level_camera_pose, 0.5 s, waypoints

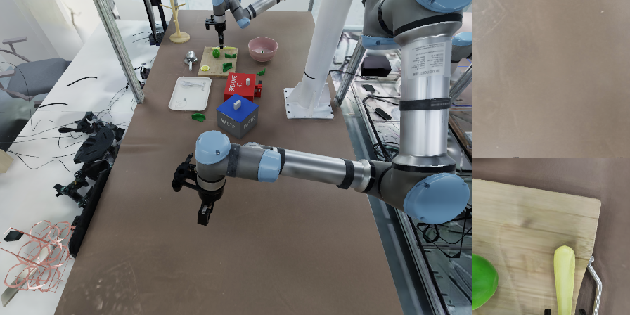R -111 961 1680, 0 100 1, -10 0 100, 30. L -88 730 323, -11 99 -5, 24 7 97, 87. Camera 1005, 0 81 58, 100 0 0
R472740670500600501490500600030 L478682331489599495524507597087

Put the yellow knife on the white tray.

R472742670
